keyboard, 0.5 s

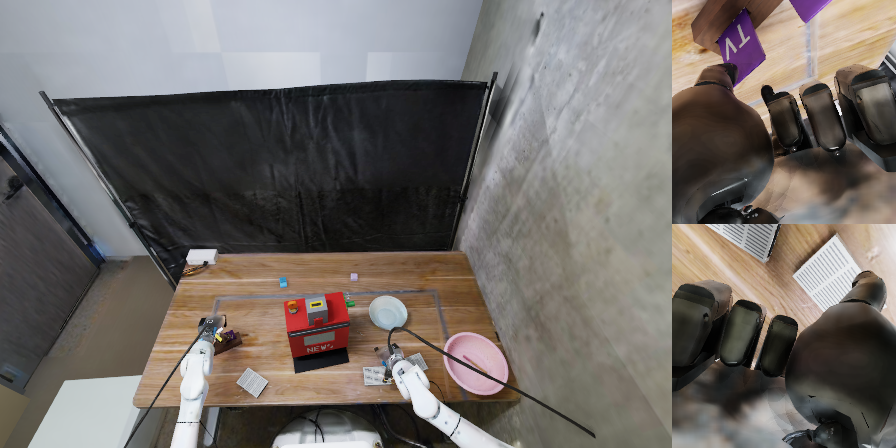R 195 1255 481, 0 100 -3, 6 -3 -100, 85, tips -8 -110 247, -8 -211 247, 13 -140 144, 30 -147 140, 45 -146 122. L -434 1229 618, 3 97 24, -50 -19 84, 29, tips -40 139 238, -40 178 238, -17 145 148, 0 151 137, 18 158 128. Camera 1340, 0 71 71, 100 -1 0

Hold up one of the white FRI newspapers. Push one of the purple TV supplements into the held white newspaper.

R> f37 s1 z2 L> f15 w2 x1
